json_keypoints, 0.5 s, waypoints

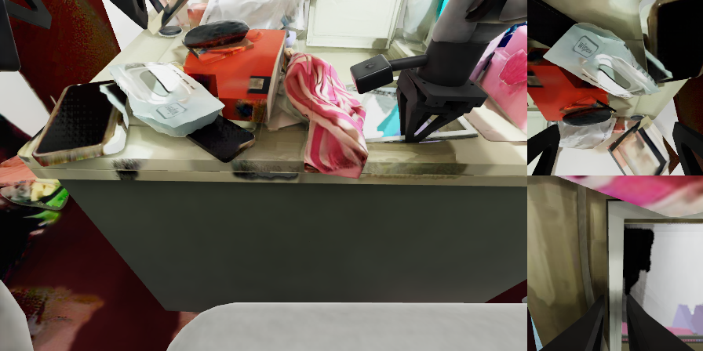R 379 -162 -1, -1 1 -100, 100 -3 -1, 17. L 334 217 168, 57 0 -82, 0 100 0, 89. Base. Camera 64 59 236, 70 0 -72, 0 -100 0
{"right": {"points": [380.6, -163.0, 119.1, 360.9, -160.9, -0.7, 398.1, -162.2, -1.0]}, "left": {"points": [266.2, 217.1, 266.8, 334.3, 271.6, 167.9, 334.2, 162.3, 168.0]}, "base": [0.0, 0.0, 0.000]}

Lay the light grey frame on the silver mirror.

{"right": {"points": [380.8, -160.9, 146.3, 361.5, -159.1, 26.5, 398.5, -160.3, 26.2]}, "left": {"points": [266.2, 217.0, 266.7, 334.3, 271.6, 167.9, 334.1, 162.3, 167.9]}}
